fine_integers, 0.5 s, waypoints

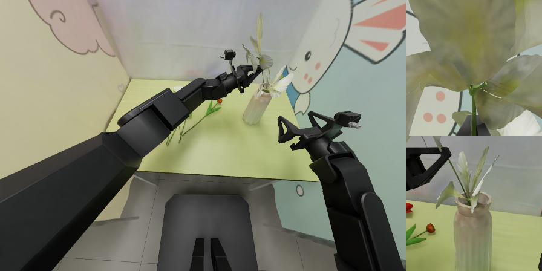R 456 -257 242, 98 18 -9, 18 -98 0, 99. L 641 -173 280, 16 -90 40, -97 -8 21, 3. Base. Camera 217 25 550, 49 0 -87, 0 -100 0
45610,-25679,24206,-22212,-1975,-20393,9861,64120,-17257,27962,10615,-6967,13252,299,0,0,0

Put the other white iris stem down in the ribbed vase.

45616,-25671,24183,-22226,-1970,-20363,9998,63999,-17916,26260,10650,-6916,13232,0,0,1,5
